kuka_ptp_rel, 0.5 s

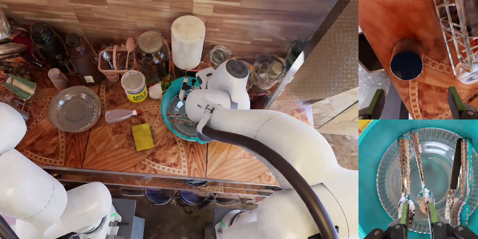R joints 32 -10 -11 -148 18 144 -73, 420 -88 183, 4 24 -97, 99 -15 0, 29. L joints 27 10 32 -128 -9 136 -3, 275 741 154, 2 -1 -100, 95 -31 2, 85. Camera -15 -36 1150, 37 2 -93, 8 -100 1

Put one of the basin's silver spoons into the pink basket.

R: GRIP(29.8)
L: PTP_REL {A1 -0.34, A2 -4.03, A3 -0.45, A4 0.71, A5 3.10, A6 -3.65, A7 -2.71}
L: GRIP(84.5)
